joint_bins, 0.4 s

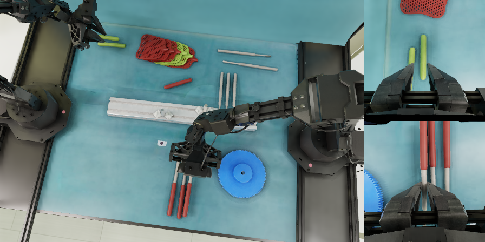R joints 5 24 18 44 52 -113, -144 -59 31, -55 4 -83, 5 100 2, 8. L joints 81 4 46 -56 43 123, 291 301 55, 10 -58 -81, -99 -5 -9, 20. Camera -239 -27 897, 29 2 -96, 11 -99 1

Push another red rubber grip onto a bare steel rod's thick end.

128 136 125 128 128 127 0 128 128 128 128 128 128 79
